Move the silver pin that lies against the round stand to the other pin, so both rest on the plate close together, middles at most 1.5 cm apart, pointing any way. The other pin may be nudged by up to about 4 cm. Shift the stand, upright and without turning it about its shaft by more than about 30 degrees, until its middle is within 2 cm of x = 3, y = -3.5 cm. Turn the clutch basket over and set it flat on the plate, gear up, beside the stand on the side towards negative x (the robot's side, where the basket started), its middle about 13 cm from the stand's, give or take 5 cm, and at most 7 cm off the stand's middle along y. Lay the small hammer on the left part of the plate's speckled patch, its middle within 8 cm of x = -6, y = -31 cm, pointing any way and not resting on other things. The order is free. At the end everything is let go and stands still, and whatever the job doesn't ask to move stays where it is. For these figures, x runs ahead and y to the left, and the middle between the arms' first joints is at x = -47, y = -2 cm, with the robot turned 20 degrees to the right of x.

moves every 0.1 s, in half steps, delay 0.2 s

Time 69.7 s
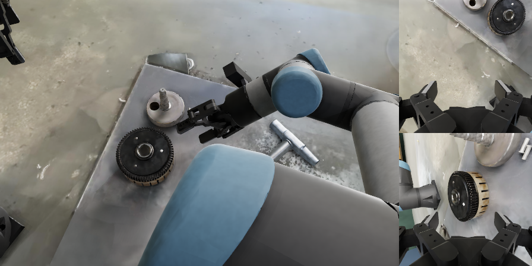C564 R495674331418553477551585514084 L422622350501600500531500405085

hold
hold
hold
hold
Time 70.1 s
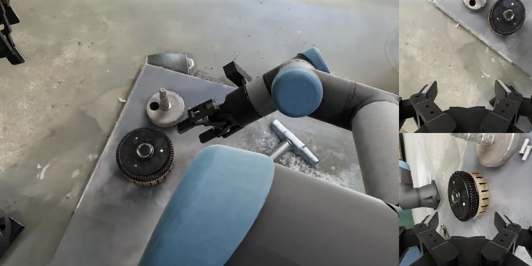C564 R495674331418553478552585514084 L422622350501600500531500405085

hold
hold
hold
hold
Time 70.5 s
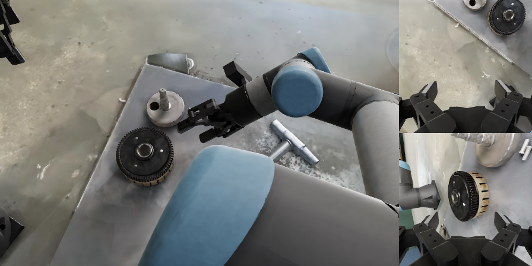C564 R495674331418553478552585514084 L422622350501600500531500405085

hold
hold
hold
hold
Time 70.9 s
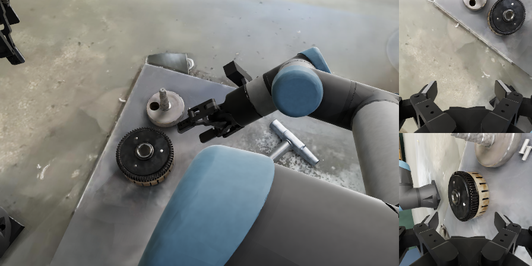C564 R495674331418553478552585514084 L422622350501600500531500405085

done
